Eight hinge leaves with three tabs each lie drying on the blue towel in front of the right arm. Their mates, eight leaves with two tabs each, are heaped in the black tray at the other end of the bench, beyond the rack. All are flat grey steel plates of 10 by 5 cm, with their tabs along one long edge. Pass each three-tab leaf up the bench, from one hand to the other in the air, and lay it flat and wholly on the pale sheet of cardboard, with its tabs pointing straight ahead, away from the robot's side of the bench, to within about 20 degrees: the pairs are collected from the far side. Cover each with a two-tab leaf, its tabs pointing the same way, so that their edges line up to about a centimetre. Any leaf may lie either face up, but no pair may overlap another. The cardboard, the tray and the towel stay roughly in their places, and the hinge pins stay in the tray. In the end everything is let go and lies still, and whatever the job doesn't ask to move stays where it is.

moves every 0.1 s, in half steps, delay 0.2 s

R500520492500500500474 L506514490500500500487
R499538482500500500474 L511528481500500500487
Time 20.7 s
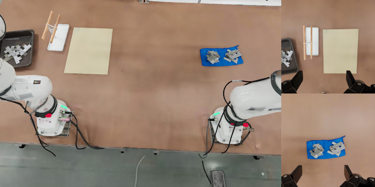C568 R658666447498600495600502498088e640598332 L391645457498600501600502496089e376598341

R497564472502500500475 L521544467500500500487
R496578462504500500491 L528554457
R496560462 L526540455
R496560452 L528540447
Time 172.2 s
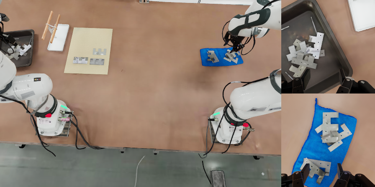C568 R652741425500600499545500411062e639599335 L297735424509600502593493463063e358602348

L429528513497520514500
L437526513497516514500
L449522514497512512500
L455520516496510510500
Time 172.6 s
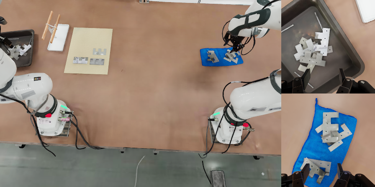C568 R651741425500600500546500411062e639599335 L291738423506600502590496456063e357603352

L457520516496510510500
L455520516496512510500
L453520516496512510500
L451522516496512510500
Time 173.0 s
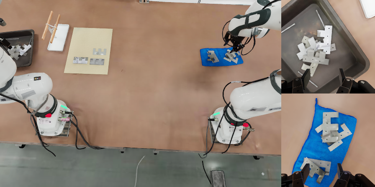C568 R651741425500600500546500411062e639599335 L289738423505600502589497454063e356604353

L457520516496508510500
L463518518496506510500
L469516517496506508500
L471514517496506508500
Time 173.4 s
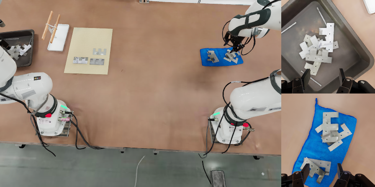C568 R651741425500600500546500411062e639599335 L287739423503600501587498451063e356604354

L473514517498504508500
L473514517498504508500
L473514517496504508500
L473514515496504508500
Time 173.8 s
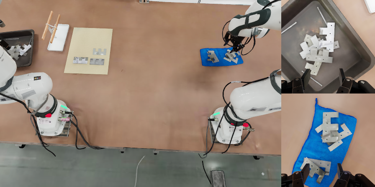C568 R651741425500600500546500411062e639599335 L286739423503600501587498451063e355605355

L475514515496504508500
L475514515496504508500
L475514515496504508500
L475514515496504508500
L473514515496504508500
L477514515496504506500
L480512511496504504500
L484508507
L488504505
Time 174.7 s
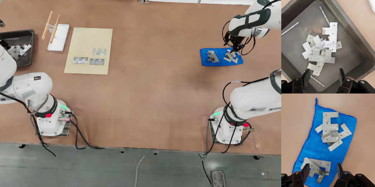C568 R651741425500600500546500411062e639599335 L285741424502600501587499450063e355605356

L490500502
L490500502
L490500502
L492500502
L492500502
L492500502
L492500502
L492500502
L492502502
L494502500
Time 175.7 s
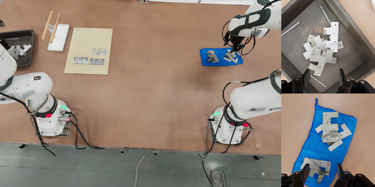C568 R651741425500600500546500411062e639599335 L284741425501600501586499450063e355606357

L496502500
L496502498
hold
hold
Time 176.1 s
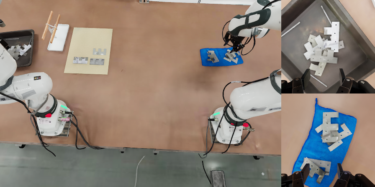C568 R651741425500600500546500411062e640599335 L283741425501600500586500449063e354606358

hold
R510504504 L502506496502486502500
R518508505 L506510496504470502500
R530512509498498502500 L510516494506456502500
R539518512 L518520489508448500500
R545524518496500504500 L521522487510444498500
R547526524496502506500 L527520487512444495500
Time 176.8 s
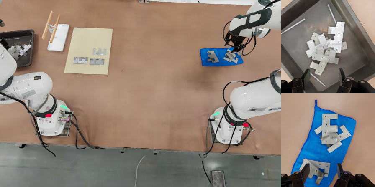C568 R655742425500600500547500412062e640599336 L282743424499600501594502466063e354606358

R549530530496504508500 L530518489512442495500
R553532532496504508500 L530518491514442495500
R553534532496502508500 L530516493514442493500
R553534532494502508500 L532516493514442493500
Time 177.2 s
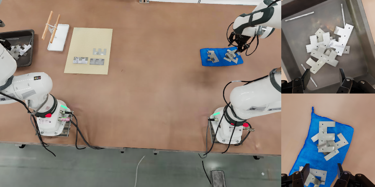C568 R662744427498600499547500412062e642600340 L283745423498600504599502488063e354606358

R547538530494502508500 L530516493514442493500
R543540528494504508500 L528518493514442493500
R533544523494504510500 L528518493514442491500
R525548521494504510500 L526520493512440491500
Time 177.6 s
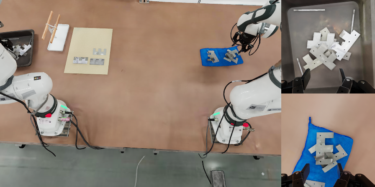C568 R671748430496600498547500412062e644603346 L285748423498600509599500514063e354606358

R517548517494502508500 L524522495512440491500
R509550516496502508500 L522524497512442491500
R501548514496502508500 L522526499512442491500
R497546514498502506500 L522526499512442491500
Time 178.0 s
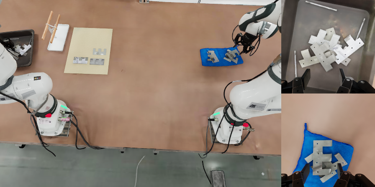C568 R675754430494600496547499412062e646607352 L286751422499599513591495540063e355607359

R495542516 L520526499510442492500
R493538516 L518524497510442492500
R493534514 L514526497510442492500
R495530514 L514526497510444492500
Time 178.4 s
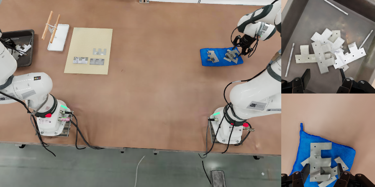C568 R675760430493600495547499412062e647609357 L287754423499599517578490562063e354608361

R495526514 L512534497508460494500
R497522514 L510538498506474496500
R497518514 L506538498504484498500
R497514512 L502528498502488498500
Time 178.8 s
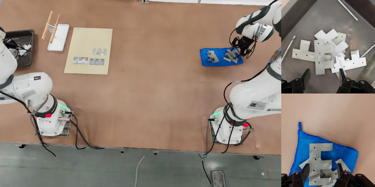C568 R675763430493600495548499412062e647611359 L289759423499598520564485576063e354610365

R495514512 L500524502502492500500
R495514512 L496520506504492500500
R495514512 L498518508504494500500
R495514512 L498514504504494500500
